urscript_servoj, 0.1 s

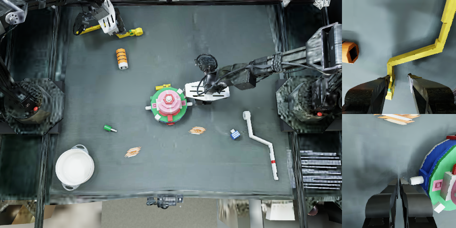R joints -6 10 36 7 28 76, 16 -96 18, -3 25 -97, -6 96 26, 0. L joints 54 17 23 -24 42 -128, 299 175 34, -3 -33 -94, 94 30 -14, 27. Camera -264 -1 990, 24 0 -97, -1 -100 0
servoj([-0.1014, 0.1818, 0.6291, 0.1197, 0.4897, 1.3196]) # right
rq_move(255) # right
servoj([0.9439, 0.3046, 0.3975, -0.4198, 0.7334, -2.2359]) # left
rq_move(154) # left

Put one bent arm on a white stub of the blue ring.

servoj([-0.1030, 0.1845, 0.6344, 0.1197, 0.4879, 1.3175]) # right
servoj([0.9338, 0.2825, 0.4089, -0.4021, 0.7682, -2.2419]) # left
rq_move(156) # left
